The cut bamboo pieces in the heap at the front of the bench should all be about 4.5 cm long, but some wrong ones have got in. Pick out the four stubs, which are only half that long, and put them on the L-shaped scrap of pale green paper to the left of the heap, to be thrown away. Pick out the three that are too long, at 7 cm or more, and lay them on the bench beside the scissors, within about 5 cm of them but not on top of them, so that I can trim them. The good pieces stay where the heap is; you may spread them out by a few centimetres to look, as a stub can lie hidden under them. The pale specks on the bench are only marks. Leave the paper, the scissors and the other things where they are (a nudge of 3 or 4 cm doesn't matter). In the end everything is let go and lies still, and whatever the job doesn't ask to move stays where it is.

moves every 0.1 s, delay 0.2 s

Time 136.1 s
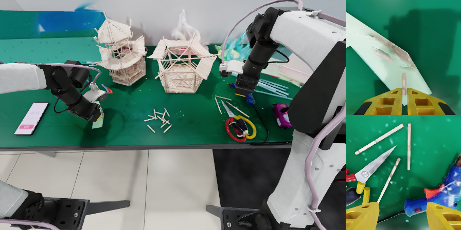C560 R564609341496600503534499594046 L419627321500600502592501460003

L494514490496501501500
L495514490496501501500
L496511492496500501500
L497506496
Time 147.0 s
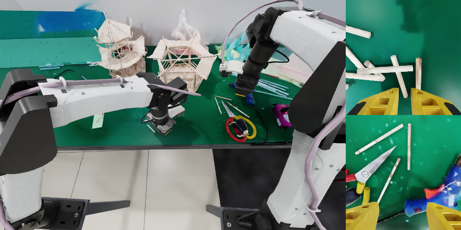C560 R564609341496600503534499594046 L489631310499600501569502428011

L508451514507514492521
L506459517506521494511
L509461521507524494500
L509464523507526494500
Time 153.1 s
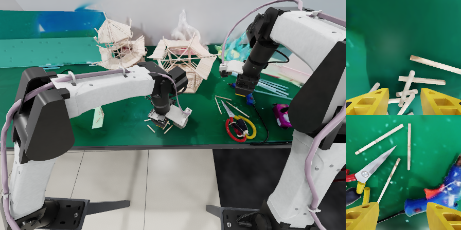C560 R564609341496600503534499594046 L490630319501600503456503410032

L496507499
L497506500
L498505500499500501495
L498505500500500501495
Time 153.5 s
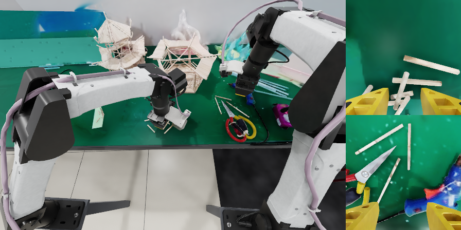C560 R564609341496600503534499594046 L489631318499600502456501410032

L498505500500500501495
L498505500499500501495
L498505500499500501495
L498505500499499501495
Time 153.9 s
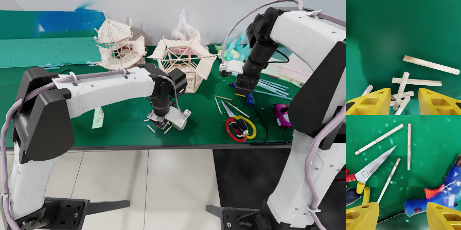C560 R564609341496600503534499594046 L489631319500600502455502411026

L498505500499499501495
L498505500499499501495
L498505500500499501495
L498505500499499501495
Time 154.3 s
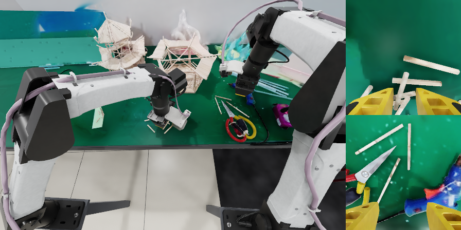C560 R564609341496600503534499594046 L489631319500600502455502411022

L499497501501499500508
L501490503502499498500
L502481504504499497500
L504472505505499495500
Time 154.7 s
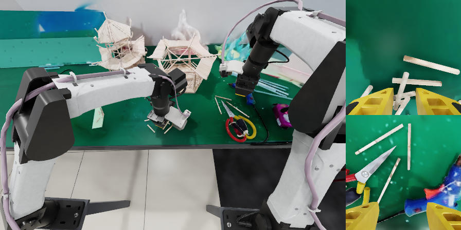C560 R564609341496600503534499594046 L489631319500600502455502411022

L505462506507499493500
L506452508509499491500
L507452508508499492500
L507456507508500492500
L507464506506500494500
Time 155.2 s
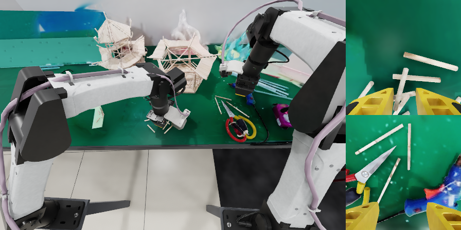C560 R564609341496600503534499594046 L489629319501600503455504411022

L506468505506500494500
L506468505506500494500
L506468505505500494500
L506471504505500495500
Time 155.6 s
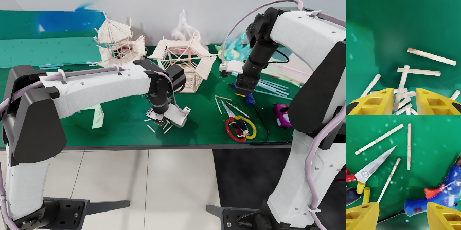C560 R564609341496600503534499594046 L490627319503600505456505411022

L505479503504500496500
L503488502
L502495501
L502498501
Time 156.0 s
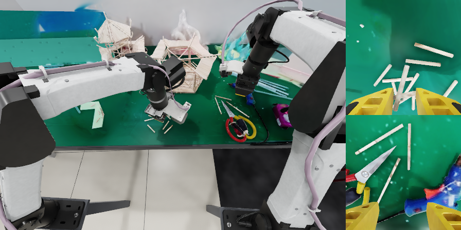C560 R564609341496600503534499594046 L491620320507599509456511411022

L502499501
L502499501
L502499500
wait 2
L501504502501500507500
L501509503502499514500
L501519506503498519500
L500537501502498524500
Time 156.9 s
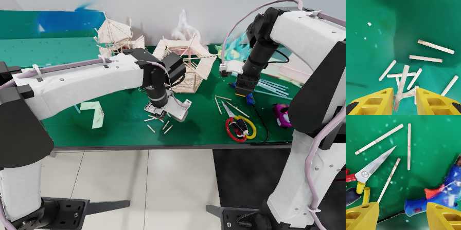C560 R564609341496600503534499594046 L491616322506599512456513411022

L497543499501498527500
L497538502503498527500
L498534506504498521500
L499533507504499515500
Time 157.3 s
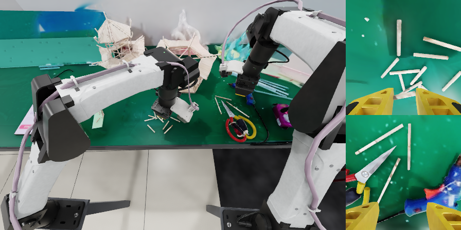C560 R564609341496600503534499594046 L492620323485598513455505411022

L497528503502499510500
L497523500500500507500
L497519496499500506500
L497520495498501506500
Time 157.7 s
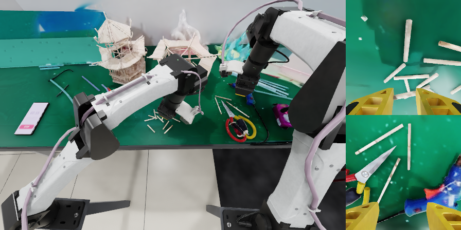C560 R564609341496600503534499594046 L492624326474595518456505410022

L494523490497501506500
L492523486497501506500
L491517482497501506500
L494497484
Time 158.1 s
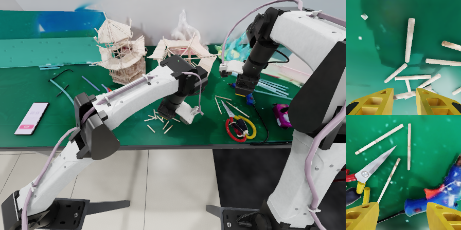C560 R564609341496600503534499594046 L491627325471594518456503410022

L496495489
L498496492
L502486496501500497500
L504476499503500495500
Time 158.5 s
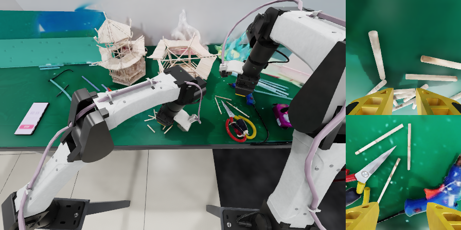C560 R564609341496600503534499594046 L489630322467593517456500410022

L506464500505500493500
L506457501506500492500
L504468499505500494500
L502481498502500497500
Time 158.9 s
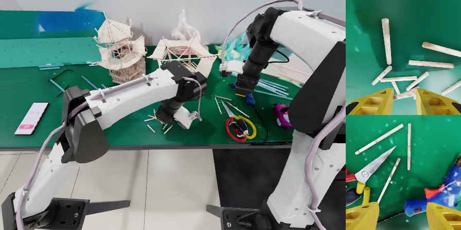C560 R564609341496600503534499594046 L490624323471594520456505410022

L500493496
L500498497
L501499497
L501498497
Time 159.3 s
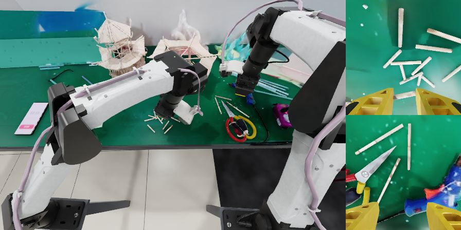C560 R564609341496600503534499594046 L491618323475594523457510410022

L501498497
L501499498
L500499498
hold
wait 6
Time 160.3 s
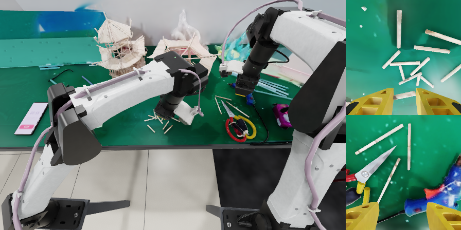C560 R564609341496600503534499594046 L491617323475594523457510410022

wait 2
L491500502500498499500
L481501504500497498500
L469500508500492497500
L460499511499488496500
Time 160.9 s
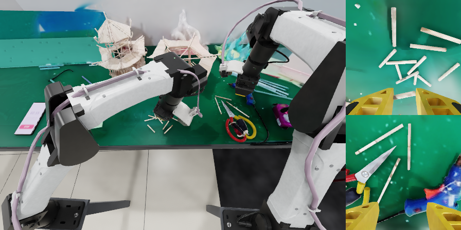C560 R564609341496600503534499594046 L490618322474594522457509410022

L457500515499486495500
L456502515499484495500
L457504512498484495500
L457505511498484495500
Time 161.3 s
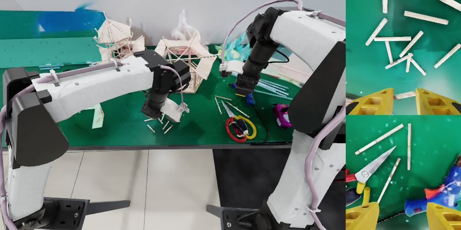C560 R564609341496600503534499594046 L478617324476595520466511406022

L470504509499488496500
L469503509499488496500
L466504510499487495500
L458504511498485494500
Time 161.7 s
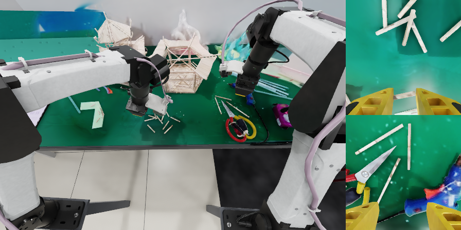C560 R564609341496600503534499594046 L466618326477596516481511402022

L467503511499488495500
L468504510499489495500
L467505509498488495500
L460505509498486494500
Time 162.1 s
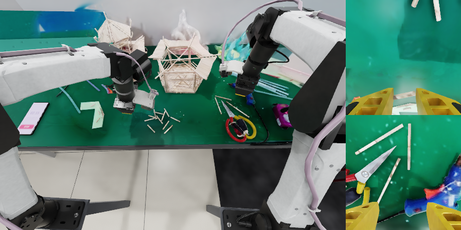C560 R564609341496600503534499594046 L454618329479597512495511401022

L468504510499488496500
L468504509499488496500
L466505509499488495500
L460506509498486494500
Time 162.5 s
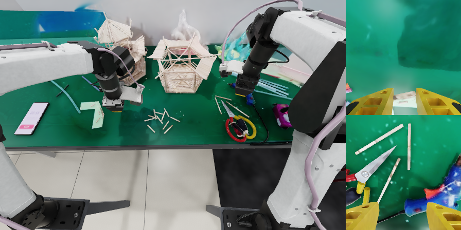C560 R564609341496600503534499594046 L443618331482598509508510401022

L468504509499489495500
L469504509499489495500
L467504509499488494500
L460505510498486494500
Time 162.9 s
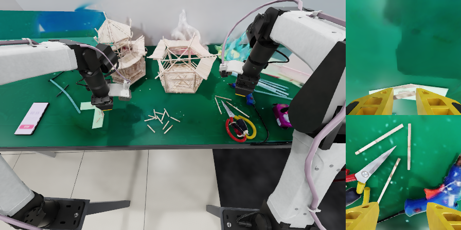C560 R564609341496600503534499594046 L432619333485599505521509403022

L468504509499489495500
L469505508499489495500
L467505509499489494500
L460506510499486494500
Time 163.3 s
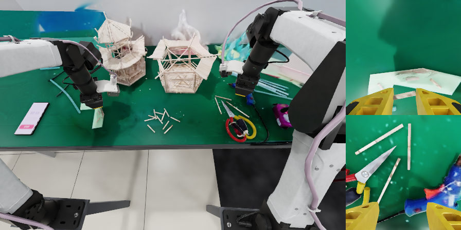C560 R564609341496600503534499594046 L421619335489599503535506406022

L468505510499489495500
L469509511499490495500
L468513513499490494500
L472514513499491495500
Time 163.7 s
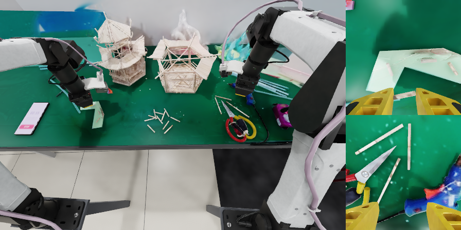C560 R564609341496600503534499594046 L411619336493600501547504412022

L475521512499494497500
L482528511499497497500
L487530509498499497500
L488531503496500498500
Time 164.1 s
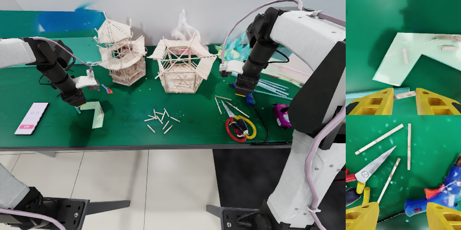C560 R564609341496600503534499594046 L403620339496600502555504417022

L492529500496500498500
L495527499496501498500
L495525497495500498500
L495523497495500499500
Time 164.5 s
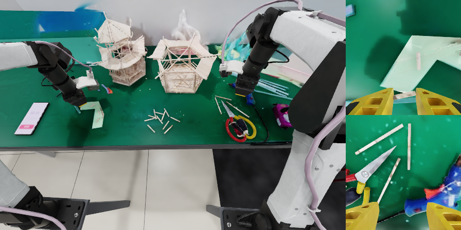C560 R564609341496600503534499594046 L401624341497600504556505417022

L495522497495500499500
L494521497495500499500
L494521497495500499500
L494521497495500499500
L495517497496500499500
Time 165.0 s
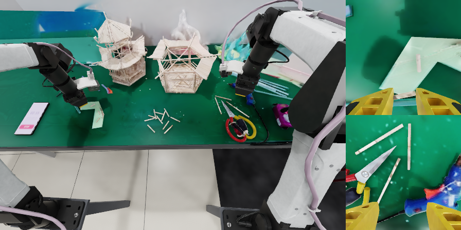C560 R564609341496600503534499594046 L401625341497600504555505417022

L497509499
L500502500499500499514
L501501500500500499510
hold
